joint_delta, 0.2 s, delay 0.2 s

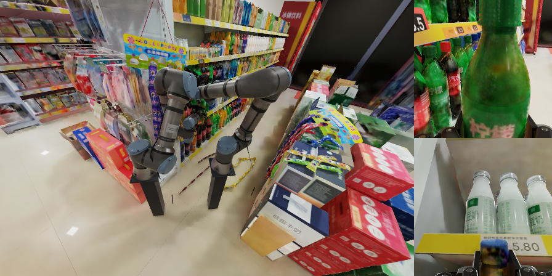R joints -58 -80 -123 -121 255 -171, 506 -12 1098, 53 63 57, 76 -65 2, 32. L joints -122 -124 -135 66 97 -2, 455 -148 773, 89 -40 -21, -41 -91 0, 62. Camera -576 3 1346, 75 -17 -63, -14 -99 9

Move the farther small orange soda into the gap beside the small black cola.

R503478497506499494468 L500500500500500500461
